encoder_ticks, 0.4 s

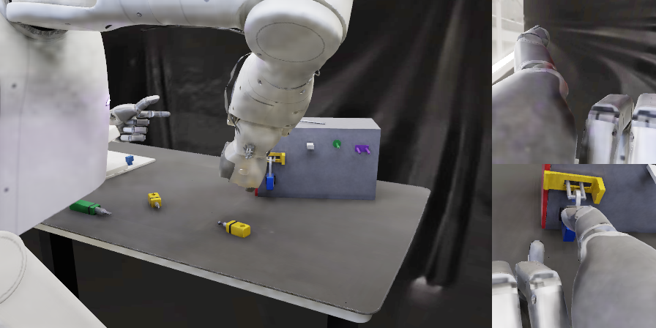R joints 91 -79 -30 112 86 -27 0, 422 -251 106, 90 40 -18, 36 -45 82, 35, tips -45 -78 197, -42 -121 196, -23 -77 98, -3 -80 91, 15 -87 82. L joints 61 -45 -7 90 4 -28 33, 527 81 175, 46 -87 16, 78 31 -55, 97, tips -57 47 199, -60 162 196, -20 77 100, 0 78 93, 19 82 85. Camera -416 -695 397, 84 46 -29, 48 -87 0
3079,1152,1711,3324,3022,1746,2050,35,-45,-78,197,-42,-121,196,-23,-77,98,-3,-80,91,15,-87,82,2739,1534,1967,3072,2091,1724,2423,97,-57,47,199,-60,162,196,-20,77,100,0,78,93,19,82,85

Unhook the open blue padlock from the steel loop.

2866,1204,1944,3113,3275,1561,1822,34,-45,-78,197,-42,-121,196,-23,-77,98,-3,-80,91,15,-87,82,2739,1534,1967,3072,2091,1724,2423,97,-57,47,199,-60,162,196,-20,77,100,0,78,93,19,82,85
